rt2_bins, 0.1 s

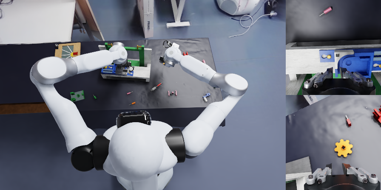R 594 -217 76, 38 2 -93, -41 -89 -18, 25. L 549 53 134, 26 -6 -96, 19 98 -1, 17. Camera -28 -21 1167, 34 -2 -94, -9 -100 -1

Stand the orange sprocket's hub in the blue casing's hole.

0 130 126 127 125 129 127 185 128 128 128 128 128 128 204
